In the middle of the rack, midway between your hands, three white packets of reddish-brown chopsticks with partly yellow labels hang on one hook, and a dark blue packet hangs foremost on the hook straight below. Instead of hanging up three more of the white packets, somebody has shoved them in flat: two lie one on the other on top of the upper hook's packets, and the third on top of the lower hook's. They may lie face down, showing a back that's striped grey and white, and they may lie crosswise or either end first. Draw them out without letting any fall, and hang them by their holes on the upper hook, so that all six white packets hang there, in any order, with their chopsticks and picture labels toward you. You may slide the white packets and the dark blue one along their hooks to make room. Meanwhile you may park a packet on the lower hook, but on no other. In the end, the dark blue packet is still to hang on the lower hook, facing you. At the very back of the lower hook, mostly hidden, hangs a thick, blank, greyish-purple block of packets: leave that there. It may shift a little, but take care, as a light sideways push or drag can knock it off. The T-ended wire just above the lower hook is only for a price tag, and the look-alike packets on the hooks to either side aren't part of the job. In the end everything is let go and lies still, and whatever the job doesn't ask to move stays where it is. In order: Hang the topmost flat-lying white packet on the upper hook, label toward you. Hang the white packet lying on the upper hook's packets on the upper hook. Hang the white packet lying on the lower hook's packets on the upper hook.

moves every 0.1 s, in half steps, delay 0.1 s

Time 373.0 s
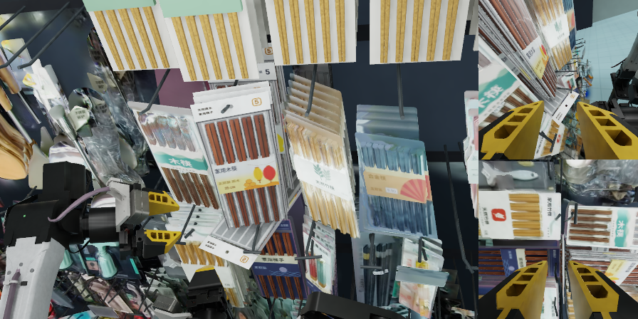C541 R449680373498502600494400501028 L444644374593531519510529405044

R494484511504502509500 L501496496
R494486511501502508500 L502498498
R494490511
R494488511501502506500
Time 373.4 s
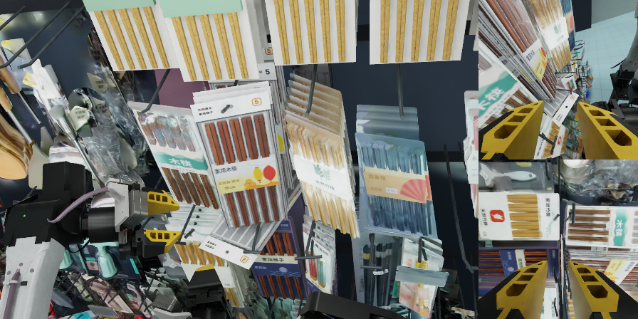C541 R449680373498501600495400501028 L444644374594530519510530405044

R494486511502502510500
R494486511502502510500
R494486511502502510500
R494486511502502510500
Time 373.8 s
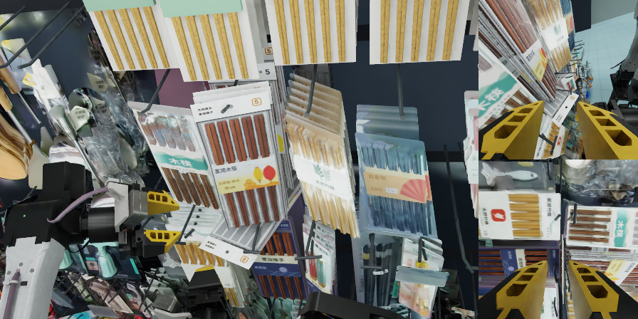C541 R449680373498501600495400501028 L444643374594529519510530405044

R494486511502502510500
R496490509501500508500
R497496507
R496498503
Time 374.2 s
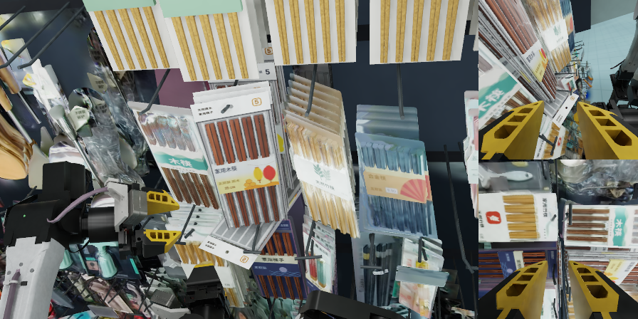C541 R449679374499501600498400501028 L444643374594529518509530405044

R496498503
hold
hold
hold
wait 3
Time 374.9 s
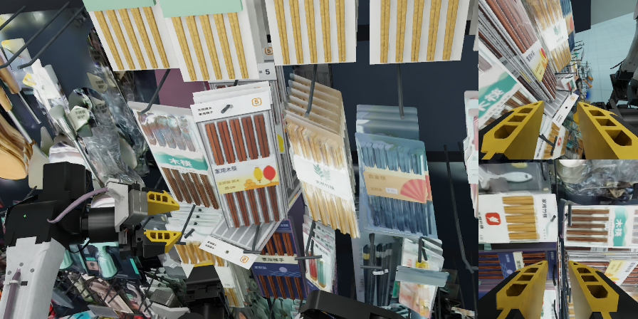C541 R449678374498501600498400501028 L444644374594529518509530405044

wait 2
R499500506
R499500514
R498500525
R497500531
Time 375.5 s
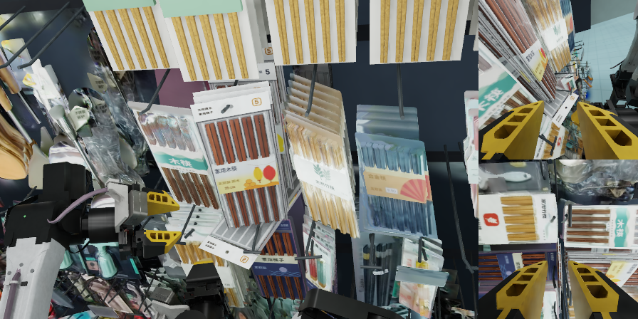C541 R449678376499500600499400500028 L444644373594529518509530405044

R496500535
R496502533
R496502523
R495500517
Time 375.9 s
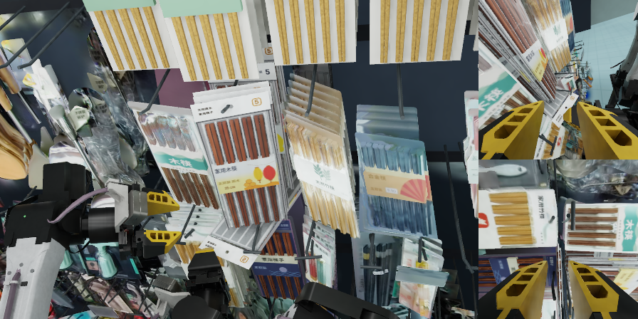C541 R449679382500501600499400501028 L444644373594529518509530405044

R495500517
R495500517
R496502513
R496500511
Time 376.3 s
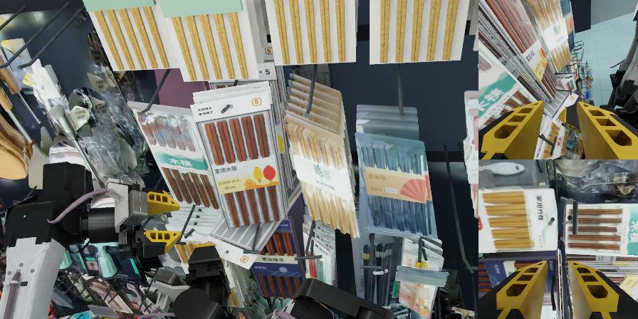C541 R449679385499501600499400501028 L444644373594529518509530405044

R496500513
R497502509
R496502503
R498502500500500498472
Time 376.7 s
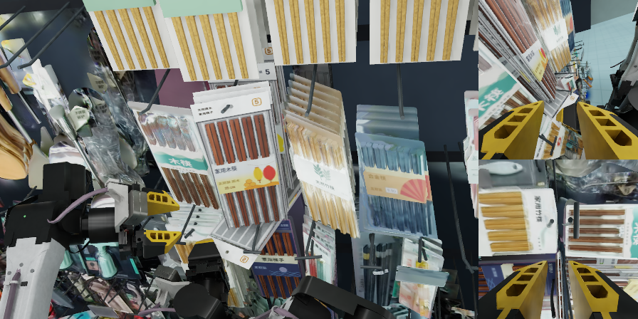C541 R448678386499500600499400500028 L444644373594529518509530405044

R498502500500500498472
R500502498500500498493
R500508498
R500508498
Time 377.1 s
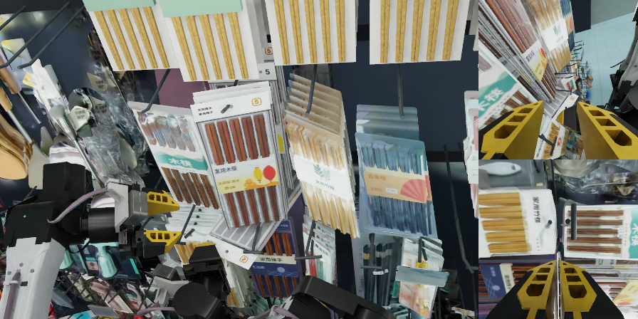C541 R448678387499500600499400500003 L444644373594529518509530405044

R500508498
R500504498
R500498498
hold
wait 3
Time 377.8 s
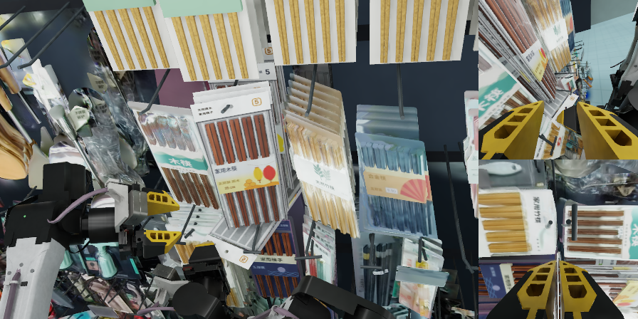C541 R448678387499500600499400500003 L444644373594529518509530405044

hold
R502498498
R502498498
R502496498
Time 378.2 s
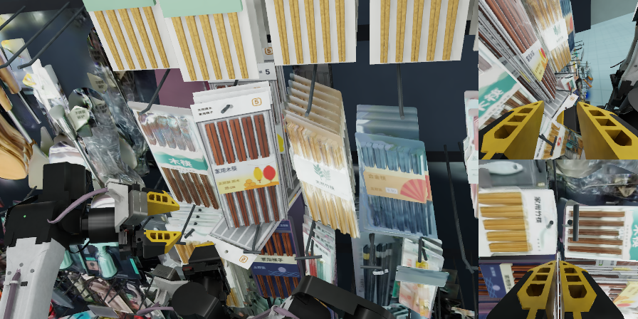C541 R448678387499501600498400501003 L444644373594529518509530405044

R502498498
R502496498
R502496498
R502496498
R502496498
R502496498
R502496498
R502496498
R502498498
hold
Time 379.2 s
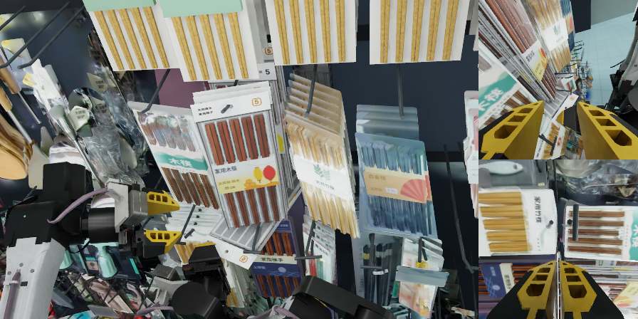C541 R448678387499501600498400501003 L444644373594529518509530405044

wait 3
R500498480500498500498
R499498460500494500498
R500500433500488498498
R503504416499488496498
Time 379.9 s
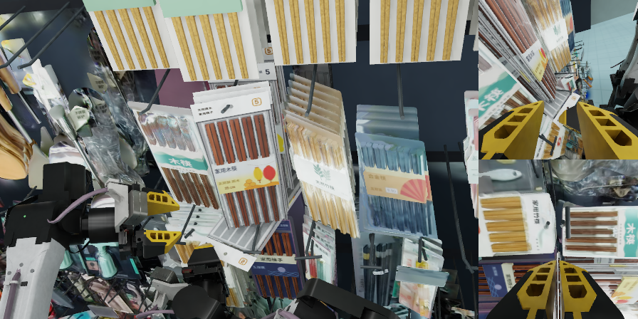C541 R447677383495500600501400500003 L444644373594529518509530405044

R507506440499494494498
R510508441499494492498
R510512433500492490498
R509510437501494492498
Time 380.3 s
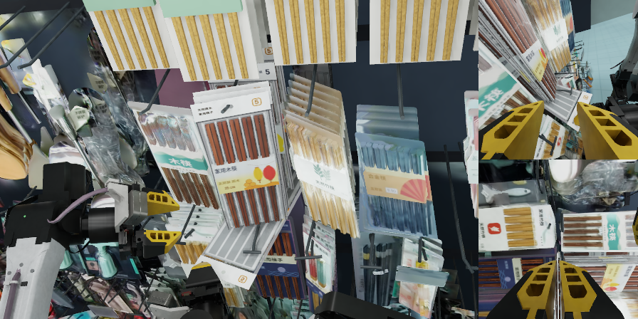C541 R447676372487500599502400500003 L444644373594529518509530405044

R509510435501492492498
R512508429501492492498
R513508437501492492498
R515510436501492492498
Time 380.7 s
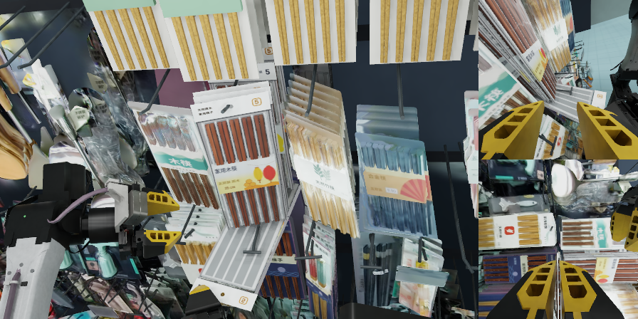C541 R446676360478500598503400500003 L444644374594529518509530405044

R518514430500490490498
R517512438502490489498
R527510438503488491498
R537512434504484489498
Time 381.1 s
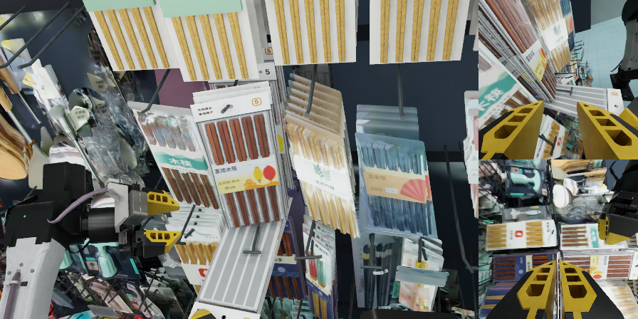C541 R447676348468499595504400501003 L444644374594529518509530405044

R537512436504484489498
R540512438506478489498
R541516434506472487498
R519518427507466484498
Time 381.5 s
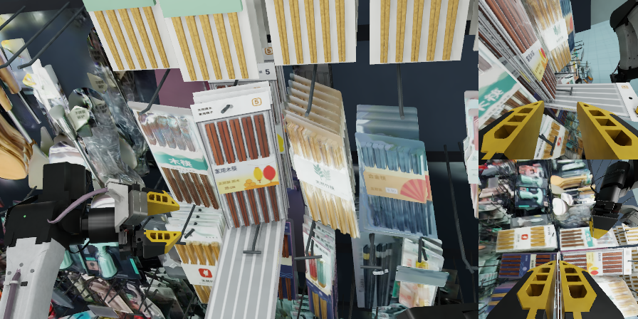C541 R452675336455498589506400501003 L444644374594529518509530405044

R494518424507464484498
R483522440509474482498
R473526440509476482498
R466528435511476482498
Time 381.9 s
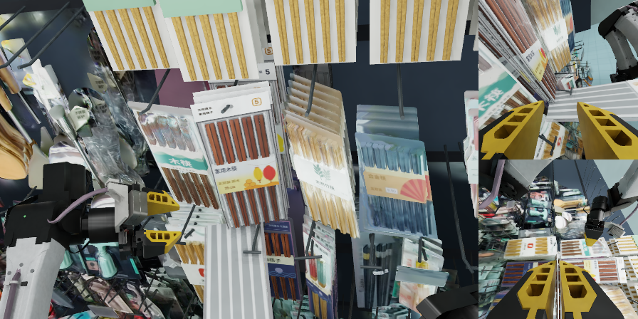C541 R452675325439498579504400501003 L444644374594529518509530405044

R458526426509474482498
R468518447509480484498
R459494451503484493498
R445478445497486496498
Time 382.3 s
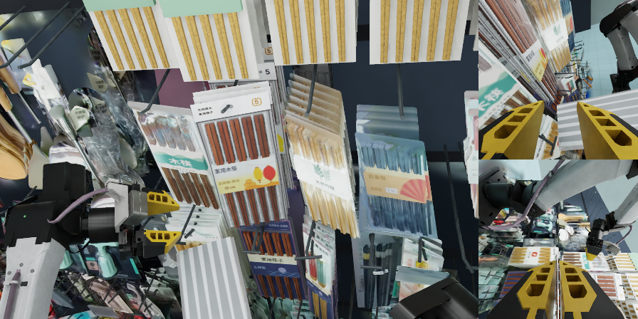C541 R447680315429501571497400498003 L444644374594529518509530405044

R446480449497488496498
R475472472490494502498
R501464496489502504498
R515444505480502512498
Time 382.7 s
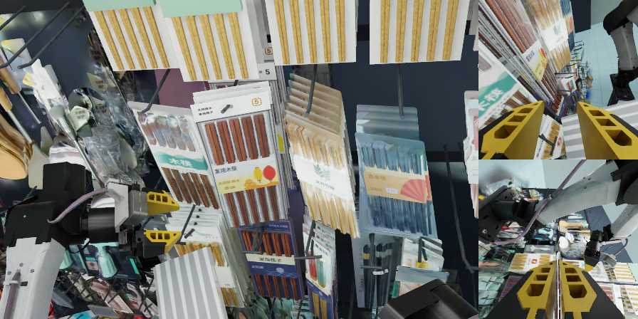C541 R441678310426505567492400499003 L444644374594529518509530405044

R517428505473502519498
R514414501465496522498
R512406498460490524498
R505426495465490522498
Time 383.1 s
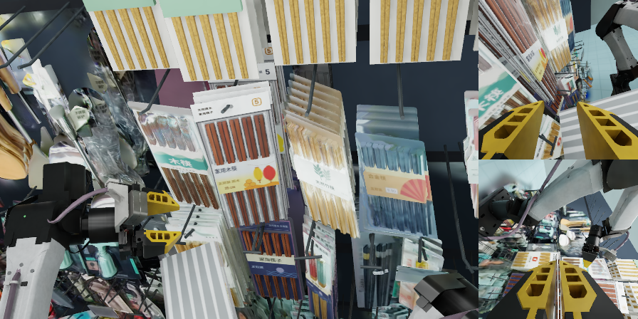C541 R445669312425511566494401509003 L444644374594529518509530405044

R504426497465488522498
R503428504468484514498
R503428504472486513498
R504418511466486516498
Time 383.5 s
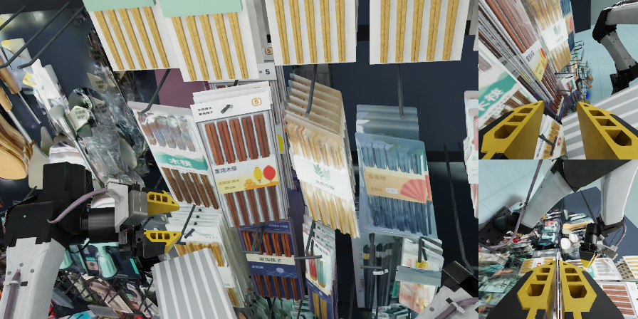C541 R447658312420515558502404528003 L444644374594529518509530405044

R505420517467484510498
R503426518471486509498
R503422518470484512498
R506426521469484508498
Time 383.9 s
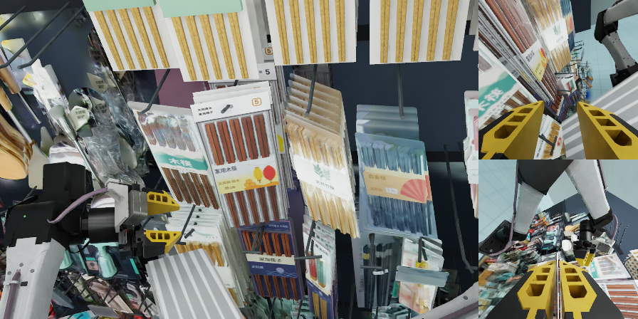C541 R450645317416520551506411545003 L444644374594529518509530405044

R504432522473484507498
R504432522469484508498
R507440525468484502498
R505454530463488499498
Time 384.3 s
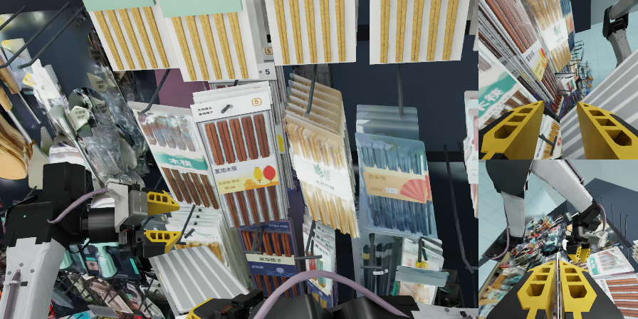C541 R456633326416526547510421561003 L444644374594529518509530405044

R503468528461488497498
R501496526458488493498
R499510527456490492498
R498524523460488491498 L498522490502502502500
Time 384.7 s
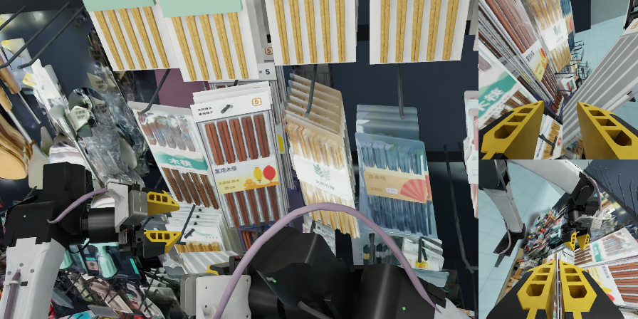C541 R461633336421541545512437577003 L444644374594529518509530405044

R498530525466490490498 L498544480505506505500
R500526520472490493498 L497564470507510507500
R500516520479490496498 L496574466512512510500
R496502511489488498498 L496556476514510508500
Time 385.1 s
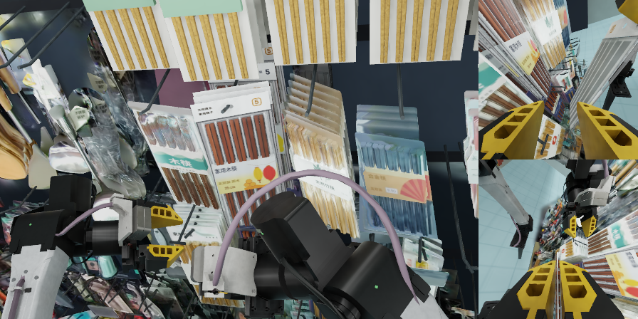C541 R464639341425554539512453588003 L444651370594531515506529405044

R496496509496488501498 L494554477516508507500
R496496509498490500498 L494556477514508508500
R498498511498492498498 L494554477512508508500
R495494507502492500498 L494546481511508506500
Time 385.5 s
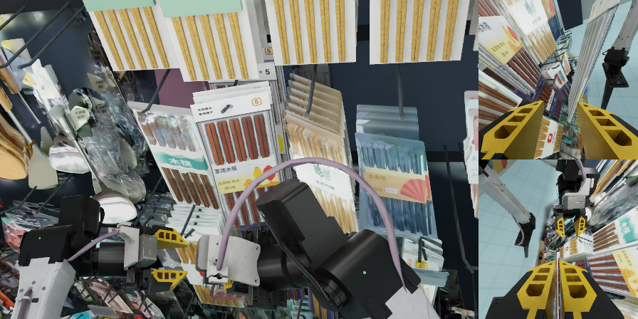C541 R465641343426557535512460591003 L444661365593533512500534406044

R493490505504490501498 L495540485509506506500
R493492505506492499498 L496536487507506505500
R491492506506492499498 L496530487505504505500
R492492503506492499498 L495522493
